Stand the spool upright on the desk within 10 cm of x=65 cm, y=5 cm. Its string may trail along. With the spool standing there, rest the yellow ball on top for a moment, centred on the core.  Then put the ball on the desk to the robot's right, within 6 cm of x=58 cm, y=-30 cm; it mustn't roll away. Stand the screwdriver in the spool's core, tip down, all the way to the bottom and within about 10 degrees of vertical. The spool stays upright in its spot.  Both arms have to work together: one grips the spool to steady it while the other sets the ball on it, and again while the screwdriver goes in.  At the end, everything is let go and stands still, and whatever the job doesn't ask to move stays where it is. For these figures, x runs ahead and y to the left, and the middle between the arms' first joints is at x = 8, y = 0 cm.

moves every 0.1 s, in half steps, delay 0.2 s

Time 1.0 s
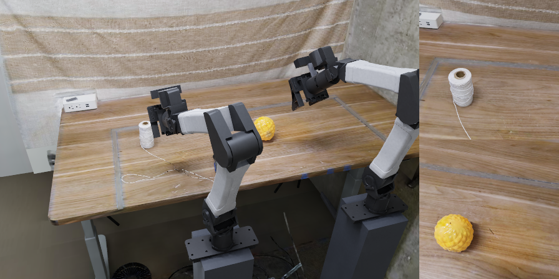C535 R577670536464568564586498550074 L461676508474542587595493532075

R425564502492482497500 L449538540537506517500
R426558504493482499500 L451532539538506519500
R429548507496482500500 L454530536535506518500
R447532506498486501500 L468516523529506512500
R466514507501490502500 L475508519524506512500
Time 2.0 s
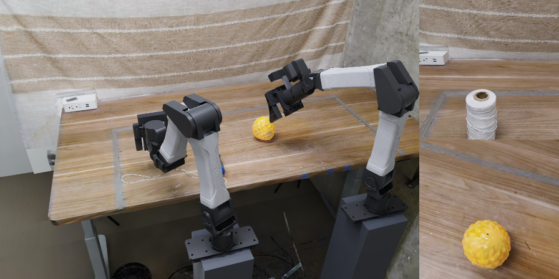C535 R561682537457571557579498562074 L445690519473509596596499527075

R495512498 L488510507510502504500
R495508498 L488514507508502503500
R497502499 L487520505507502501500
L489520504
L494518500
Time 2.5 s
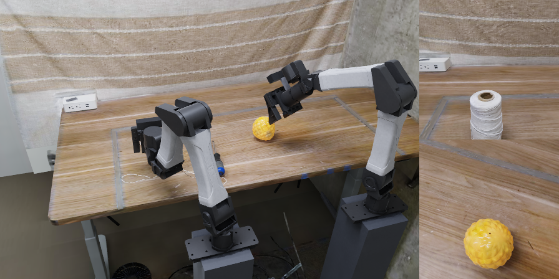C535 R560683537457572555578499563074 L443691520473502596596502527075

L497516499
L499514498
L499518498
L500522496
L500522496498502494500
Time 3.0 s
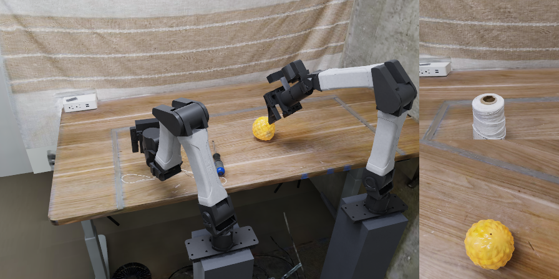C535 R560683537457572555578499563074 L442690521474500596596502526075

L500522496
L501516497
L502506499
hold
hold
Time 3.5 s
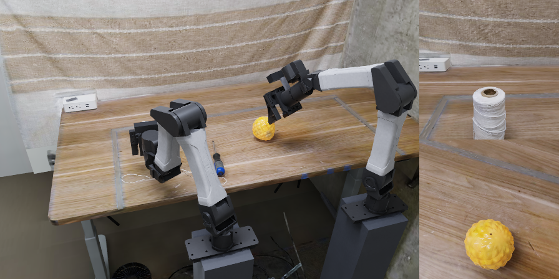C535 R560683537457572555578499563074 L442693520474501597597500526075

hold
R486502519506500504500 L496510517
R471502540509500507500 L493522535
R457500558515500511500 L488530550
R450496569519500514500 L490534556
R455500561519500514500 L495526552
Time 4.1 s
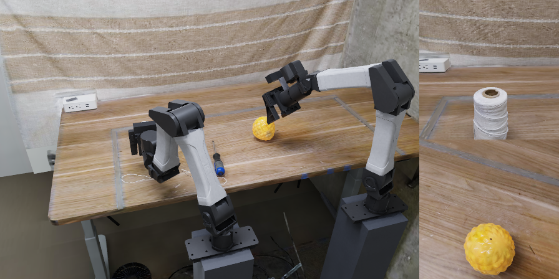C535 R557685540456570556578499563074 L440695524475501597597500525075

R461504554518500512500 L493520546
R475514536513500510500 L490516539
R487522522509500507500 L489516537497494499500
R494522513507500506500 L491520536497494497500
R501532504 L493524535494496496500
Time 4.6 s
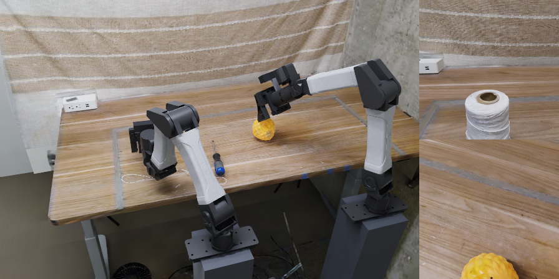C535 R550687549452563561578499563074 L438698533476499597597501524075

R506534498 L495526526493496494500
R507536495 L496528523491496495500
R507532495 L497526520491496495500
R507528497 L498526522493496494500
R509528494 L500526517493496494500
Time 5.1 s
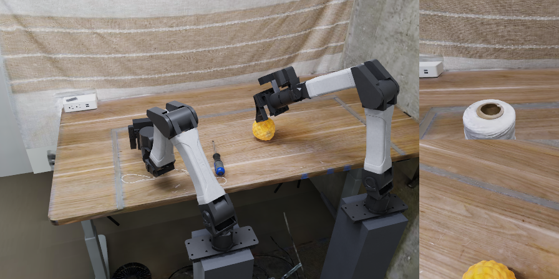C535 R549689550450560563578499563074 L436699538476498597597501524075

R509534494 L502526510491496495500
R509538494 L502524506491496495500
R510542494 L501520504494496496500
R510542492 L501518504494498496500
R510534492 L502516506494498496500
